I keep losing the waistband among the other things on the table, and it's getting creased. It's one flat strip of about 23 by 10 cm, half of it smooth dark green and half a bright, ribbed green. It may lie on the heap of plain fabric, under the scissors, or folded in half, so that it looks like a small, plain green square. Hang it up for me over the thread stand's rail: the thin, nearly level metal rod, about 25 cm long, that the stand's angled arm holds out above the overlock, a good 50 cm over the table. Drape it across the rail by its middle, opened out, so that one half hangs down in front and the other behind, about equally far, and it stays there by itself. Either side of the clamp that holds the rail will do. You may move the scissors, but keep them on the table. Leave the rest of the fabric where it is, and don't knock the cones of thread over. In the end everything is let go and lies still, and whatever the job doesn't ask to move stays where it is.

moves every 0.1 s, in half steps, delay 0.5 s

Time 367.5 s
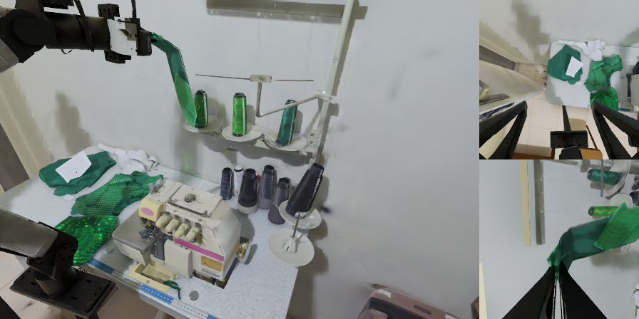C534 R454525408569513571497599485008 L310569431512587548596503471098

R500506500
R500506500
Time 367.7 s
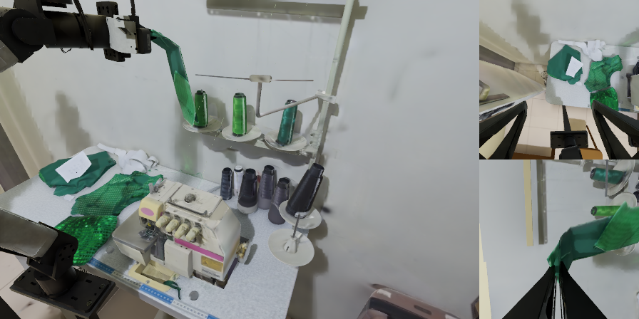C534 R454524408569510572499599487008 L310569431512587548596503471098

R500506500
R500506500
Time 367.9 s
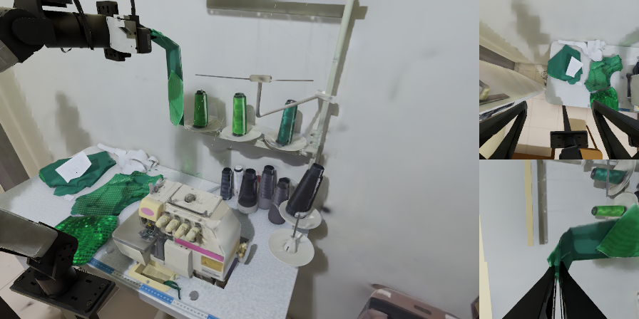C534 R454523408569510572499599487008 L310569431512587548596503471098

R500506500
R500506500
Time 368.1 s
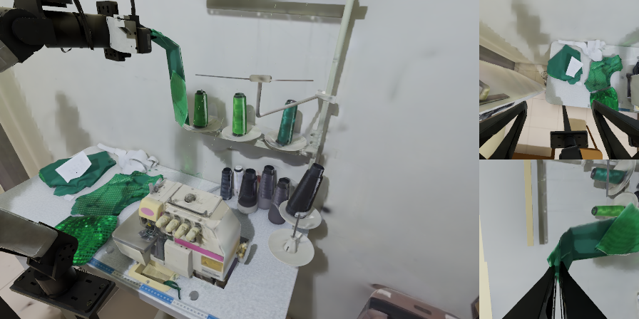C534 R454523408569510572499599487008 L310569431512587548596503471098

R500506500
R500506500
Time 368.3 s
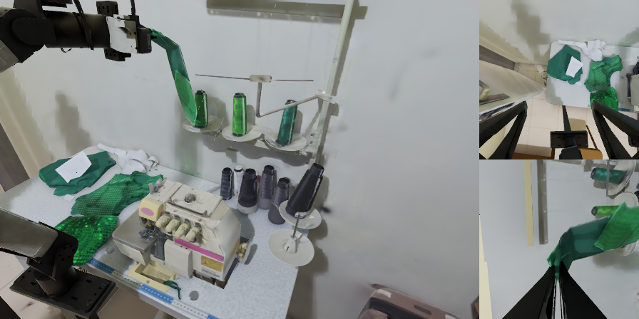C534 R454523408569510572499599487008 L310569431512587548596503471098

R500506502
R500506502
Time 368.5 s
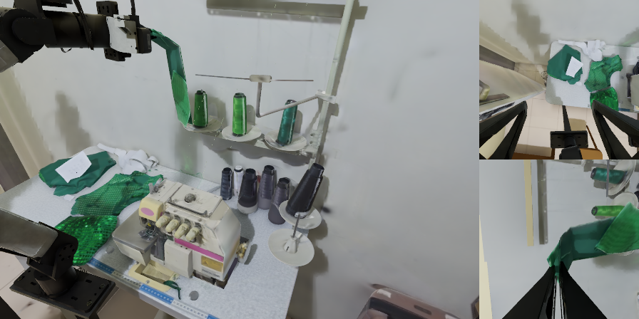C534 R454523408569510572499599487008 L310569431512587548596503471098

R500506502
R500506502
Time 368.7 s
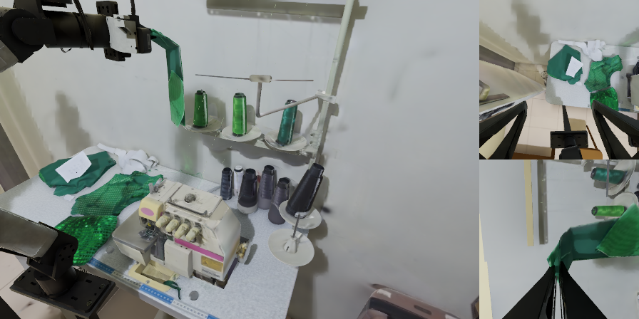C534 R454523407569510572499599487008 L310569431512587548596503471098

R500506502
R500504502
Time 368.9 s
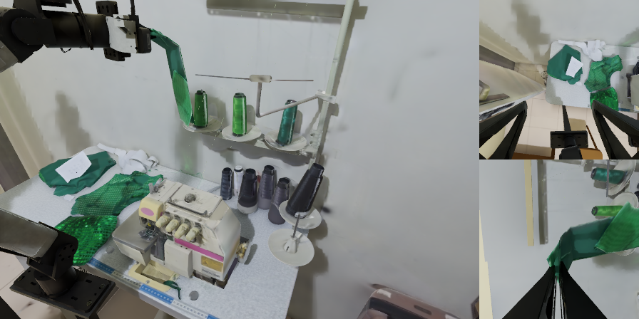C534 R454523407569510572499599487008 L310569431512587548596503471098

hold
hold
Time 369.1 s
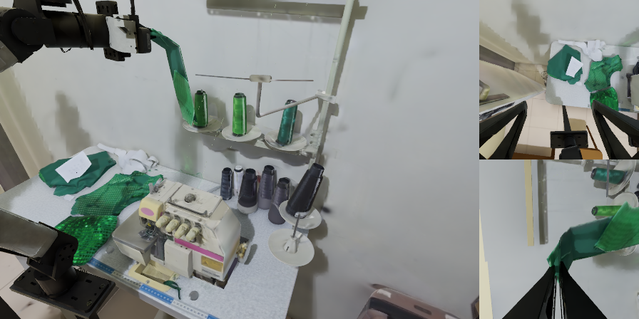C534 R454523407569510572499599487008 L310569431512587548596503471098

hold
hold
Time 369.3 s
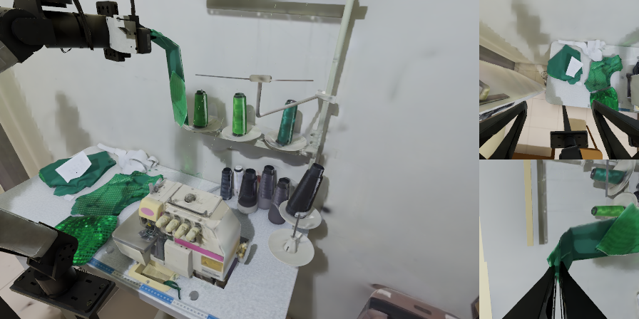C534 R454524407569510572499599487008 L310569431512587548596503471098

hold
hold
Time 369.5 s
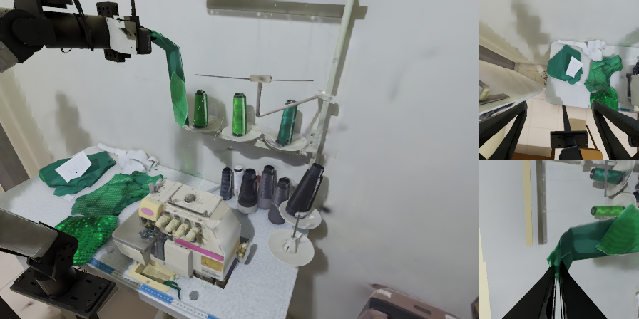C534 R454524407569511572498599487008 L310569431512587548596503471098

hold
hold
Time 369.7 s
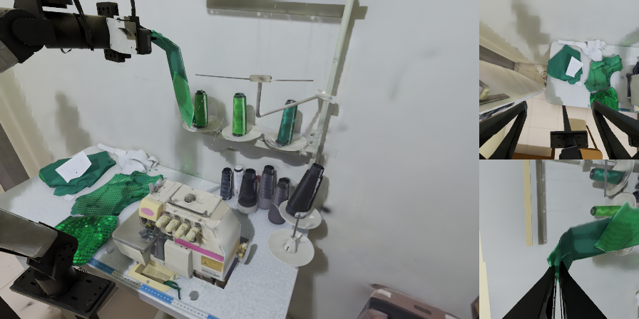C534 R454524407569511572498599487008 L310569431512587548596503471098

hold
hold
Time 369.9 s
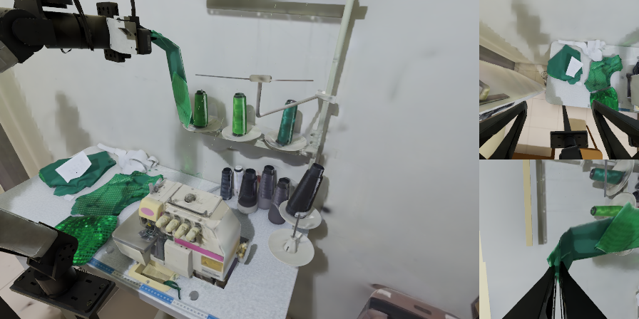C534 R454524407569511572498599487008 L310569431512587548596503471098

hold
hold
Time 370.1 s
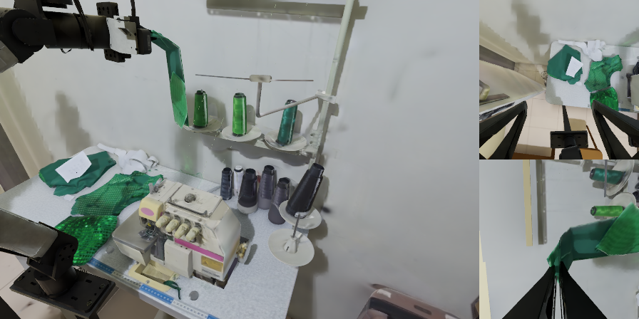C534 R454524407569511572498599487008 L310569431512587548596503471098

hold
hold
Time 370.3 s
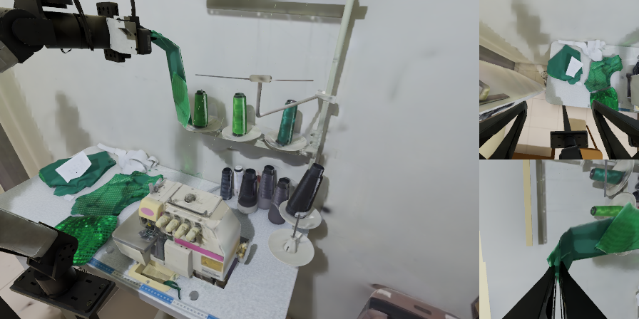C534 R454524407569511572498599487008 L310569431512587548596503471098

hold
hold
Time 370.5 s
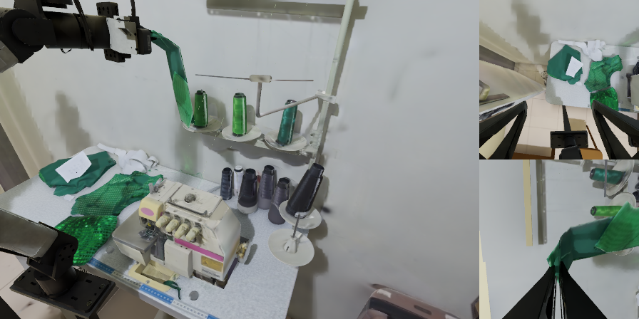C534 R454524407569511572498599487008 L310569431512587548596503471098

hold
hold
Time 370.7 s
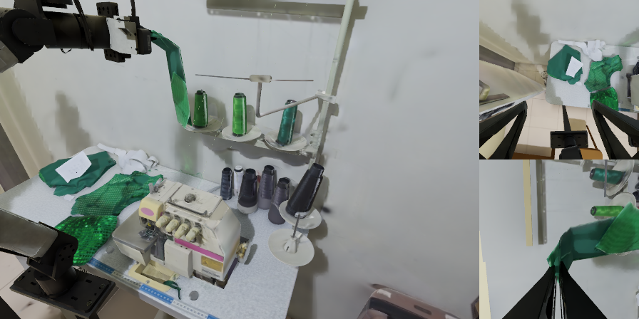C534 R454524407569511572498599487008 L310569431512587548596503471098

hold
hold
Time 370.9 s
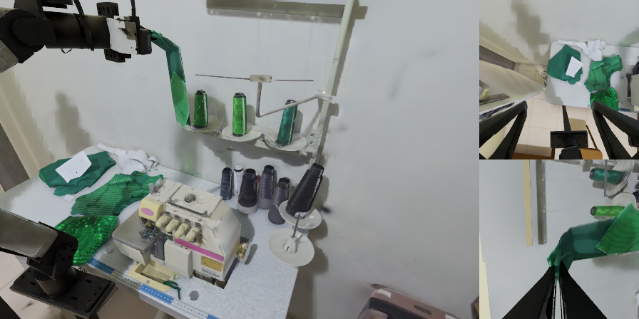C534 R454524408569511572498599486008 L310569431512587548596503471098

hold
hold
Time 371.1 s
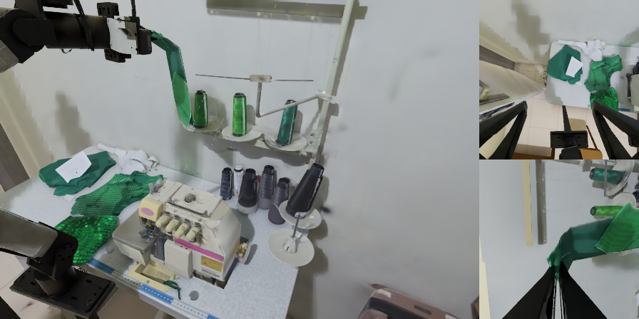C534 R454524408569511572498599486008 L310569431512587548596503471098

hold
hold
